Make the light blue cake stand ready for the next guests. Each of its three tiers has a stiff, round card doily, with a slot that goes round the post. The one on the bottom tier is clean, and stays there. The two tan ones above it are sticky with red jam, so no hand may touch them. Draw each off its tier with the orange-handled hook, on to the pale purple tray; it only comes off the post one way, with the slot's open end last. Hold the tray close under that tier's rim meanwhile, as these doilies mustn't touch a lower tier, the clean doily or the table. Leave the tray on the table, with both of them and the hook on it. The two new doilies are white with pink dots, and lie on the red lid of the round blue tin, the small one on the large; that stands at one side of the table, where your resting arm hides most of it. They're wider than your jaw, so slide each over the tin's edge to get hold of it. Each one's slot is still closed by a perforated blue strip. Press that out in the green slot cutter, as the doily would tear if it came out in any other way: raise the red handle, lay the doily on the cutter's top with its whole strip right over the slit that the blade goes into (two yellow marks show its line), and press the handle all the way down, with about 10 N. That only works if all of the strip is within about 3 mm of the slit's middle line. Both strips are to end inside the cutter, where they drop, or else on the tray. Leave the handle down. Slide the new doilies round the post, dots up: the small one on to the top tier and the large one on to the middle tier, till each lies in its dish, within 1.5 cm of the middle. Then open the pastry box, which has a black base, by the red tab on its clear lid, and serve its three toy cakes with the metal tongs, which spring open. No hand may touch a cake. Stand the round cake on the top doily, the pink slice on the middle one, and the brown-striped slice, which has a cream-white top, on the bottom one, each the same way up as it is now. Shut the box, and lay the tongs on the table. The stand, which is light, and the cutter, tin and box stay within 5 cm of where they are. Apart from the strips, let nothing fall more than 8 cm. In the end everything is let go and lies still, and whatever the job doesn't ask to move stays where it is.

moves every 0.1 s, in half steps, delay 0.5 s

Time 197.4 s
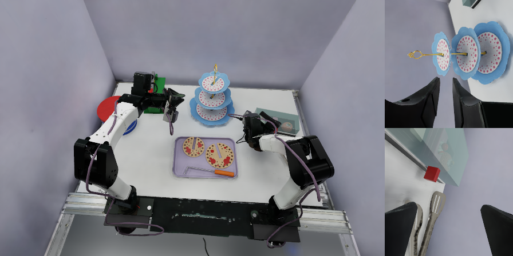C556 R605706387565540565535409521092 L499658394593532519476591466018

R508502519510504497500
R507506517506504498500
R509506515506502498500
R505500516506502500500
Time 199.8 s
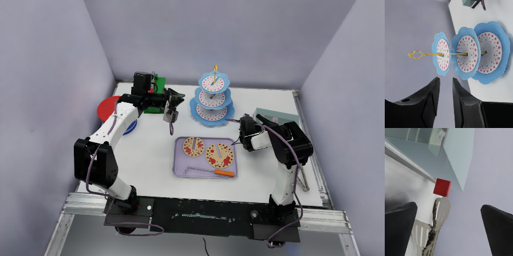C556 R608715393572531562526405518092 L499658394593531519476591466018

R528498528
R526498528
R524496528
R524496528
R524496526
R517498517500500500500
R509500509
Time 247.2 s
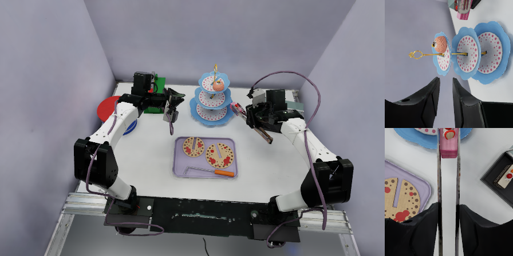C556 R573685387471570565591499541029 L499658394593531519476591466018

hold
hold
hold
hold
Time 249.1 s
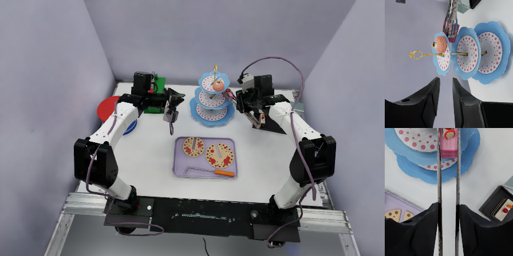C556 R563681407469565569591499541029 L499658394593531519476591466018

R493520519
R497520514
R499516512
R499520508
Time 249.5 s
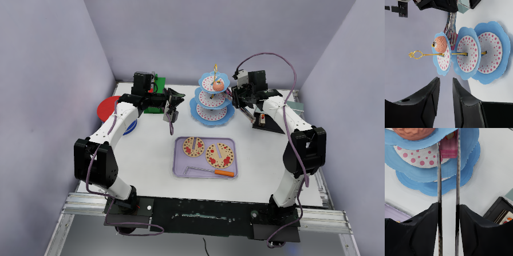C556 R559683414470565569591499541029 L499658394593531519476591466018

R500524504
R500522502
R502530498
R504540494494500496490
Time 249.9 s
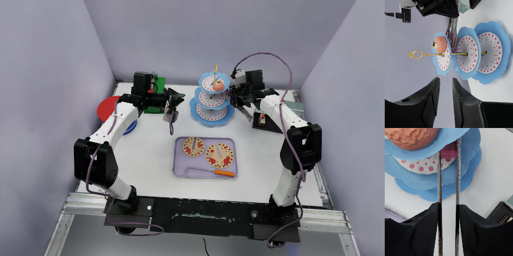C556 R558685417469565569591499541029 L499658394593531519476591466018

R503544492492500497490
R505544490492500497490
R505544488492500497490
R505544488492500497490
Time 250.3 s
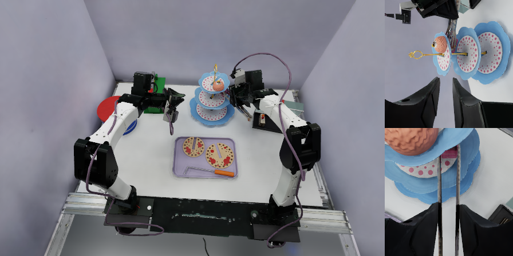C556 R558684418469564571591499541029 L499658394593531519476591466018

R505542488492500497490
R503538490492500497490
R503532490492500497490
R504522494494500496490
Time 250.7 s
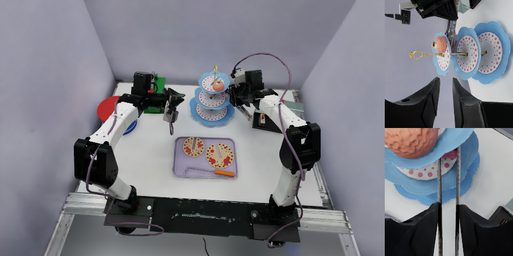C556 R558684419469563571591499541029 L499658394593531519476591466018

R502512496
R502506496
R502504496
R502504496
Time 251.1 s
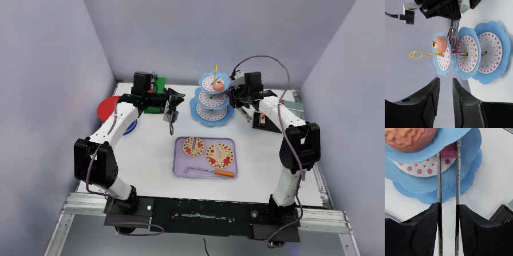C556 R558688418469565570591499541029 L499658394593531519476591466018

R502504496
R502504496
R500502496
hold
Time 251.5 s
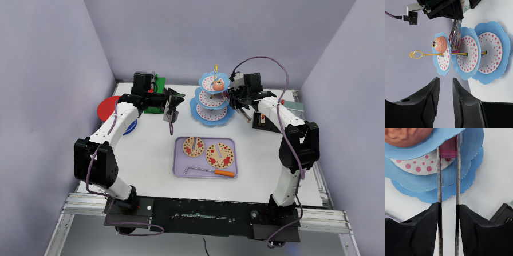C556 R558689418470566569592499540029 L499658394593531519476591466018

hold
hold
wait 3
R500498502502500500514
R500498502502500500510
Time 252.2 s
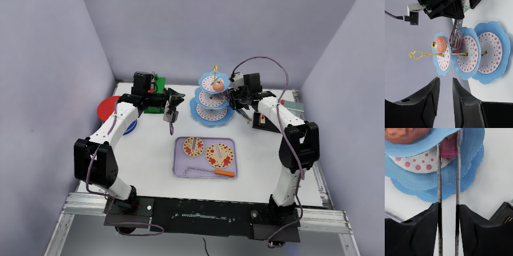C556 R558690417470567568591499540029 L499658394593531519476591466018

R500498502502500500508
hold
hold
hold
R500498502502500502507
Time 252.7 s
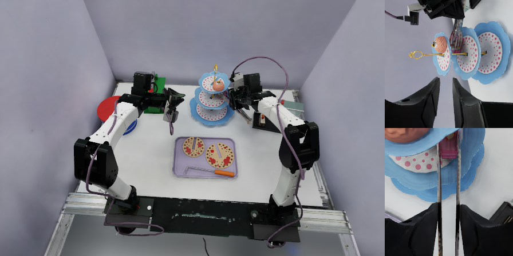C556 R558690417470567568591499540041 L499658394593531519476591466018

hold
R500482500
R500466500
R505456490
R510448477500500500500
R517440465
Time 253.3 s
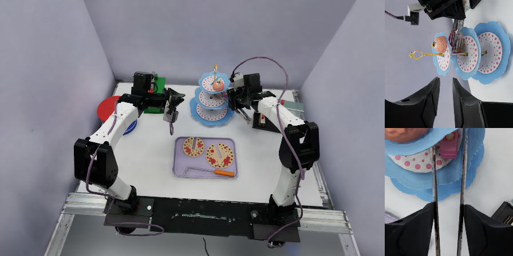C556 R558690417470567568591499540041 L499658394593531519476591466018

R522430452
R531428437506498504500
R538444425
R543466412
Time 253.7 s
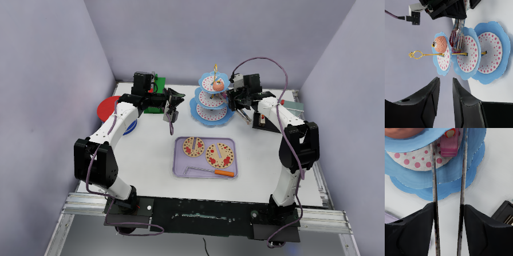C556 R558691416471568567591499540041 L499658394593531519476591466018

R545478408
R536484421
R536482423
R538480423498500502500
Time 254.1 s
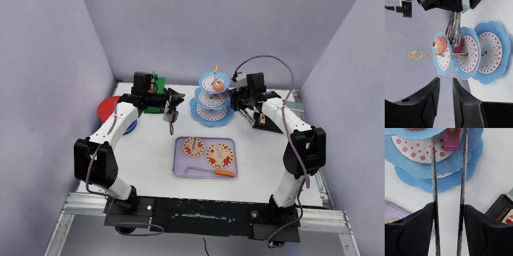C556 R560684410470566569591498541041 L499658394593531519476591466018

R533486431
R541490433498510502500
R545494438500516504500
R556514444498530506500
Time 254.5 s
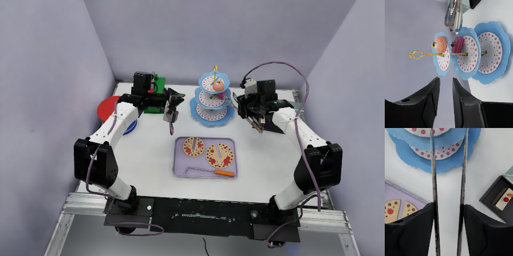C556 R567681397471566569591498541041 L499658394593531519476591466018

R565520455500542506500
R568530469501552508500
R568536477503556508500
R571538478503560508500
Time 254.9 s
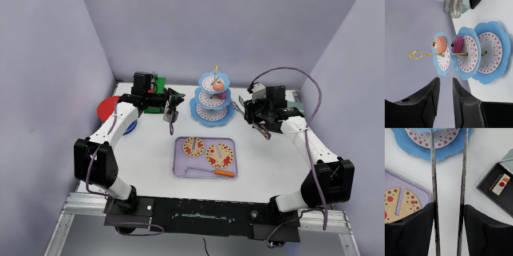C556 R572679389472566570592498539041 L499658394593531519476591466018

R573536478505562508500
R571532482507560508500
R569532487509556507500
R560530503509548507500
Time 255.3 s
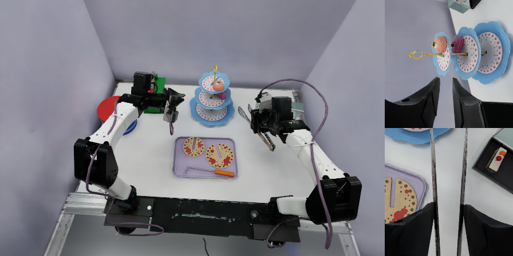C556 R581686379485568572598499522041 L499658394593531519476591466018

R552526518509540507500
R541520543508528505500
R532520556506520504500
R526518550504514504500
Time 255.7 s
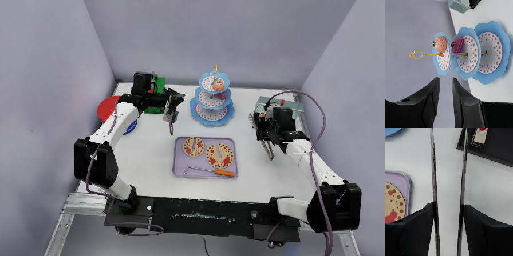C556 R589694375500569573600500500041 L499658394593531519476591466018

R520506547506510504500
R518490547508510503500
R516486549508508503500
R514484547508508503500
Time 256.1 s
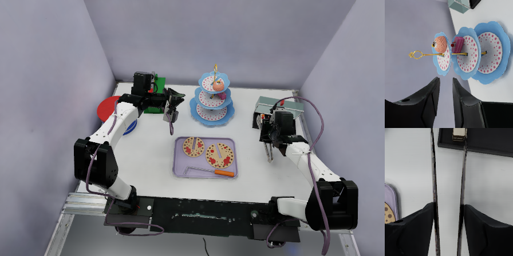C556 R595700376510568573599501485041 L499658394593531519476591466018

R513482543508506503500
R513480537508506503500
R513480535508506503500
R511480537508506503500
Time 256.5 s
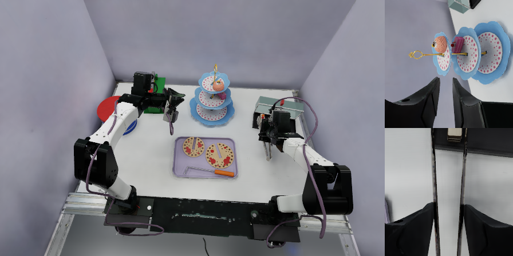C556 R597706381512570570598500482041 L499658394593531519476591466018

R511482535506506504500
R508480531506504504500
R510476527506504504500
R508474523508504503500
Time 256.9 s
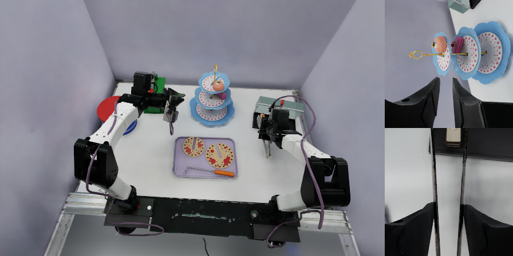C556 R598707383513570570598500481041 L499658394593531519476591466018

R508476521508504503500
R508478519506504502500
R508478519506504502500
R505480518506504502500
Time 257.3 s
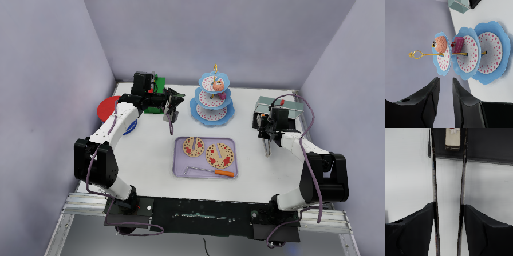C556 R599708385513571569598500481041 L499658394593531519476591466018

R503488510
hold
hold
hold
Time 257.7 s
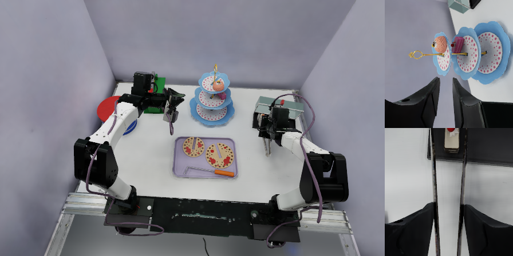C556 R599707386514570570598501480041 L499658394593531519476591466018

R501510508504502502500
R503518514506502502500
R503534514506502502500
R502544506
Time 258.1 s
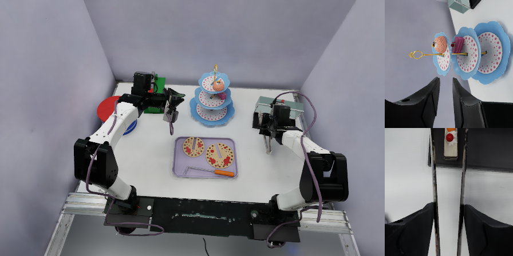C556 R600705388514568572598501480041 L499658394593531519476591466018

R500542496
R499542488496502500500
R499536486
R499536484
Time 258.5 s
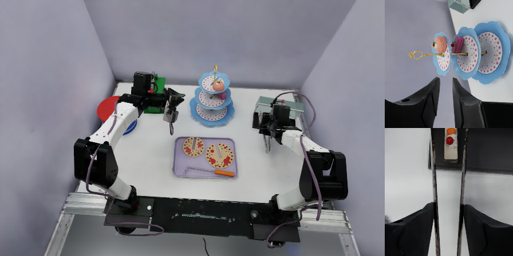C556 R600706390514567573598503478041 L499658394593531519476591466018

R498540480494500498500
R500540478492500499500
R500538480492500499500
R500538478492500499500
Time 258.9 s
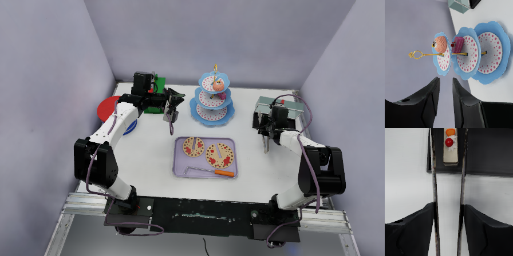C556 R600709391514566574597503478041 L499658394593531519476591466018

R500534478494500498500
R500530478494500498500
R500526480
R501522482
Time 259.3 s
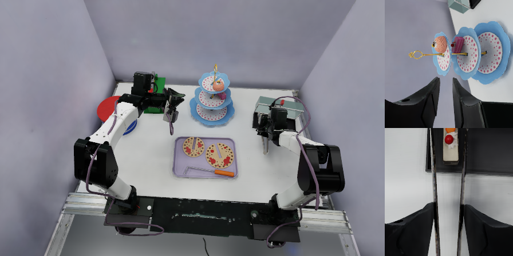C556 R600712391514566573597503478041 L499658394593531519476591466018

R501522482
R500524480
R501520482
R501514488
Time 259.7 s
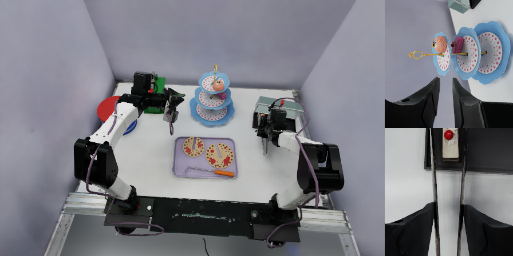C556 R600714391514567573597503478041 L499658394593531519476591466018

R502504498
hold
hold
R502500500500500498490
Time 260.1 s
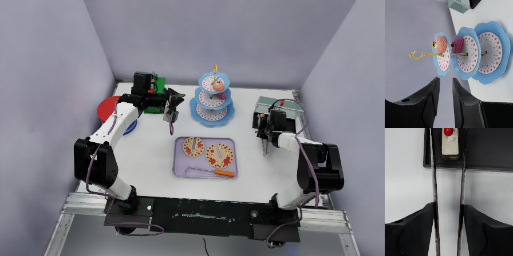C556 R600716389514568572597503478041 L499658394593531519476591466018

hold
R500498500500500500473
R500498500500500500478
R498500500500500500482
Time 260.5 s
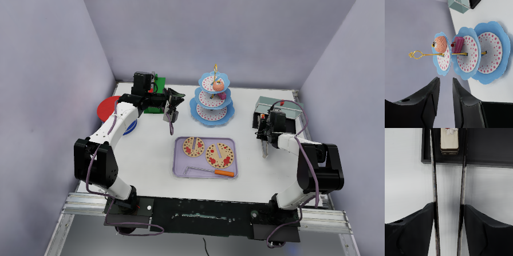C556 R600717388515569571597503477041 L499658394593531519476591466018

R500498500500500500483
R500498500500500500483
hold
hold
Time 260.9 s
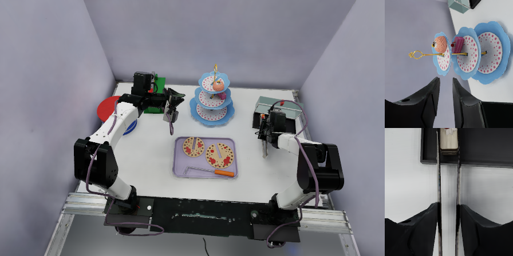C556 R601716388515569571597502477030 L499658394593531519476591466018

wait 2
R498482500
R498466500
R498454498
R498442500
R491440493500490502490
R483440485498482502490
R475442464496466502490
R470442450496454502490
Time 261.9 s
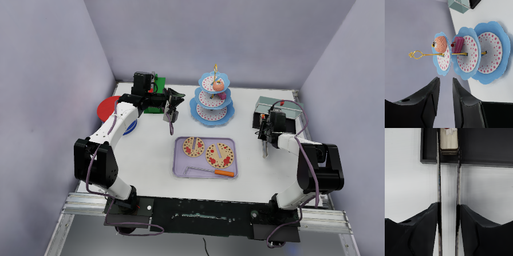C556 R601716388515569571597502477030 L499658394593531519476591466018

R465440441500446502490
R463444433502444502490
R443466432502444502490
R426490431500444502490
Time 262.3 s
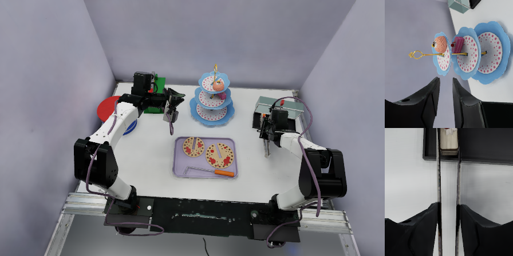C556 R600711386513571569598502480030 L499658394593531519476591466018

R409510441498446502490
R394516448498446502490
R411512463498456502490
R420508476500464504490
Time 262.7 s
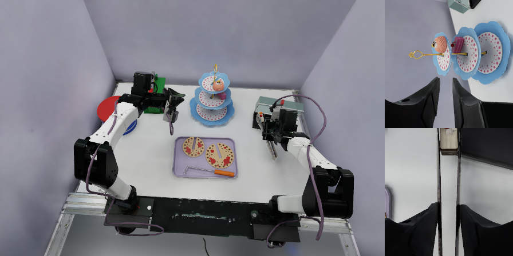C556 R597700379499568573600502500030 L499658394593531519476591466018

R433506489502472504490
R435508493502474504490
R446508506502480504490
R459508517502486504490
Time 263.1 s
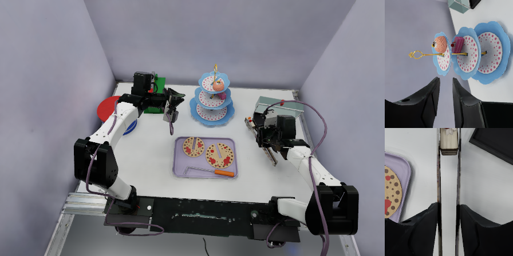C556 R585701371483568571597501522030 L499658394593531519476591466018

R468508523502490504490
R472500524502492504490
R474492526504494504490
R478486526506494506490
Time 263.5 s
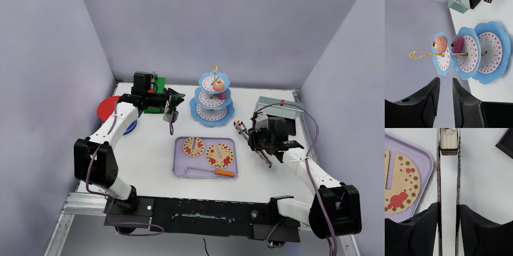C556 R576702369474568568594501534030 L499658394593531519476591466018

R478480530508494505490
R479476534508496505490
R477476534508496505490
R478474530508496505490
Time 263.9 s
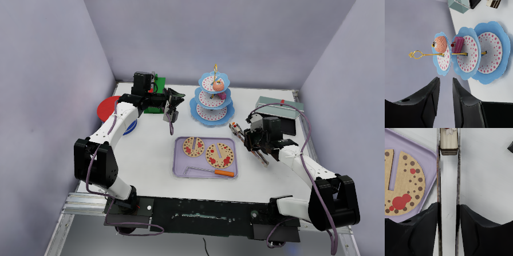C556 R573706370472571565593502538030 L499658394593531519476591466018

R482474523508496505490
R486472521508498505490
R486472521508498505490
R486472521508498505490
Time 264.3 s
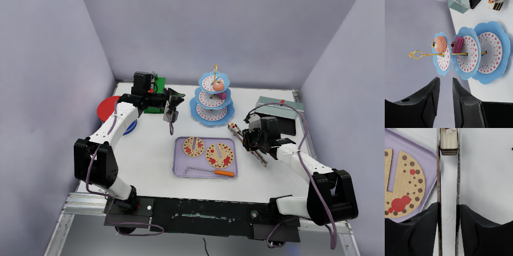C556 R572708372472572564592502538030 L499658394593531519476591466018

R486472521508498505490
R485476517508498505490
R489486511504498504490
R492496503
R496500498
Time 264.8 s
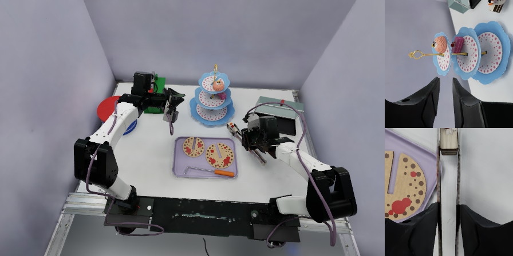C556 R571708373471571564592502539030 L499658394593531519476591466018

hold
R498500496
hold
hold
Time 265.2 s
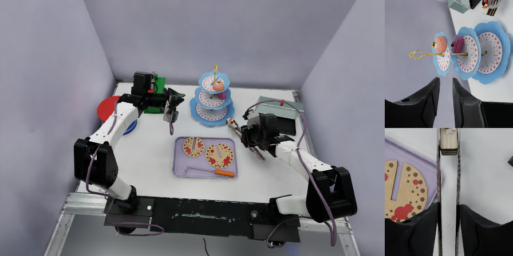C556 R570705375470568566592502540030 L499658394593531519476591466018

hold
hold
hold
R498500506
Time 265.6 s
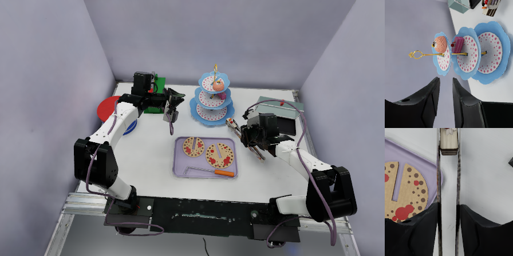C556 R569705375469568566592502540030 L499658394593531519476591466018

R495500514502500500490
R487500533
R479504546
R475502560
R475500568
R475498570504504500490
R478498572504506500490
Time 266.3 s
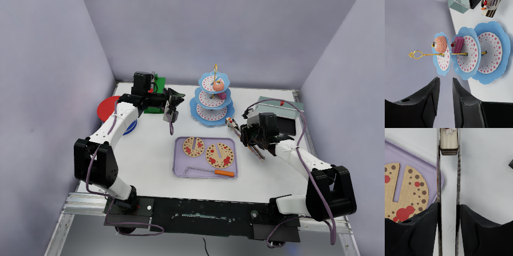C556 R569705376469568566591503540030 L499658394593531519476591466018

R479500568506506498490
R481504564506506498490
R484508555506506498490
R486510553504506498490
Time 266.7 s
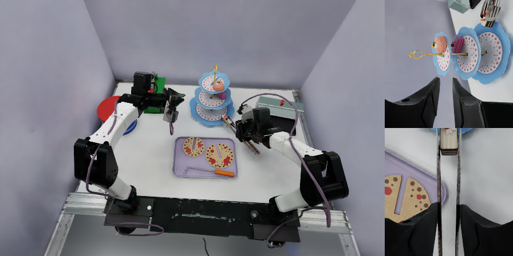C556 R563706385467569564591504542030 L499658394593531519476591466018

R488510553506506498490
R488510553506504498490
R493506539506504498490
R496508532506504498490
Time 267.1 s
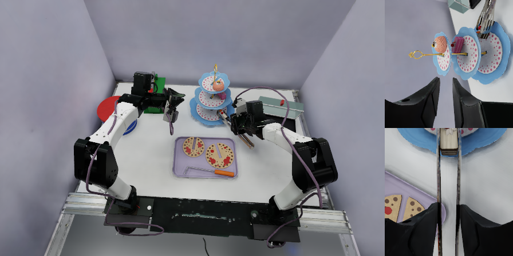C556 R559707393467569564591504542030 L499658394593531519476591466018

R498508528506504500490
R498512528506504500490
R500516524506504500490
R501512518506504498490
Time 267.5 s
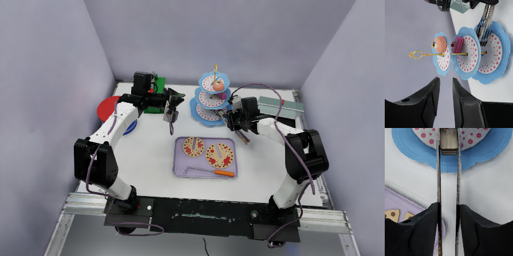C556 R556709400467569564591504542030 L499658394593531519476591466018

R503510514506504498490
R505512510504504498490
R507514508504504498490
R508520503
